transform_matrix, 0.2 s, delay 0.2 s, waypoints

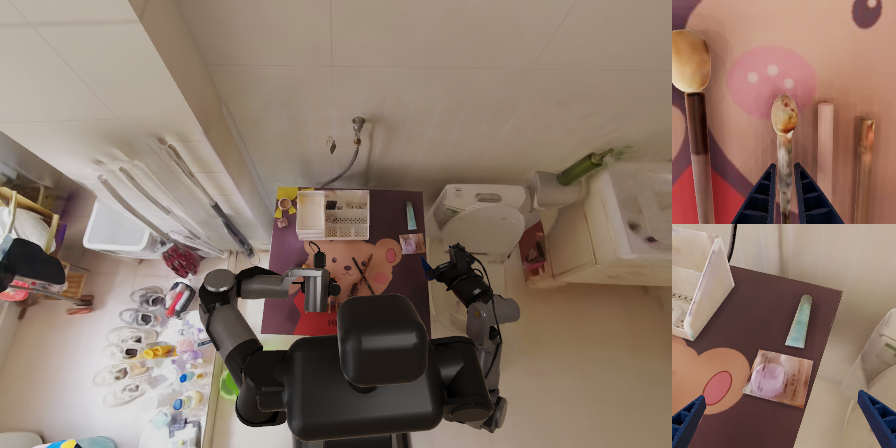R 343 -301 166, 78 25 -57, 29 -96 -2, 101. L 291 92 19, 24 0 -97, -2 -100 0, 12. Camera 36 49 1273, 37 -2 -93, -7 -100 -1
right matrix: 0.553 0.295 0.779 0.343 0.156 -0.955 0.251 -0.301 0.819 -0.017 -0.574 0.166; gripper: 0.101
left matrix: 0.969 -0.018 0.245 0.291 -0.017 -1.000 -0.005 0.092 0.245 0.001 -0.970 0.019; gripper: 0.012

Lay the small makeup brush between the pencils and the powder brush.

left matrix: 0.970 -0.021 0.241 0.290 -0.020 -1.000 -0.006 0.092 0.241 0.001 -0.970 0.015; gripper: 0.018
